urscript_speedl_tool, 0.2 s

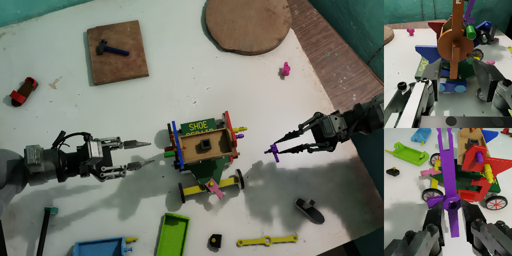R 205 788 233, -84 51 -18, -32 -19 93, 23. L -100 764 212, 94 25 22, 22 0 -98, 39. Camera 922, 0 94 33, 100 0 0

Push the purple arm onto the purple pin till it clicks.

speedl(in_tool([0.031, 0.050, 0.040, -0.05, 0.30, 0.26]), a=5) # right
rq_move(255) # right
speedl(in_tool([-0.001, 0.000, 0.001, 0.00, 0.00, 0.00]), a=5) # left
rq_move(140) # left
